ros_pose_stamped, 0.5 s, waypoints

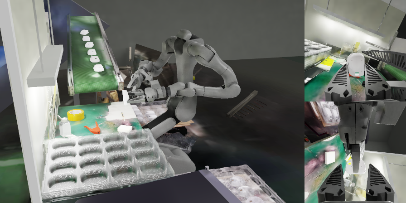R 427 99 494, 59 72 -36, 14 35 93, 104. L 444 128 481, 98 -16 -10, -11 -92 37, 64. Camera 883 1744 1064, -33 -88 -34, -94 35 0
right_pose: {position: {x: 0.4266, y: 0.0990, z: 0.4941}, orientation: {x: 0.233, y: 0.790, z: 0.523, w: 0.219}}
right_gripper: {position: 0.1043}
left_pose: {position: {x: 0.4440, y: 0.1277, z: 0.4811}, orientation: {x: 0.738, y: 0.083, z: 0.646, w: 0.179}}
left_gripper: {position: 0.0644}

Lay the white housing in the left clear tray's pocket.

right_pose: {position: {x: 0.4125, y: 0.0795, z: 0.5028}, orientation: {x: 0.236, y: 0.790, z: 0.522, w: 0.219}}
right_gripper: {position: 0.1060}
left_pose: {position: {x: 0.4441, y: 0.1279, z: 0.4813}, orientation: {x: 0.738, y: 0.083, z: 0.646, w: 0.179}}
left_gripper: {position: 0.0607}
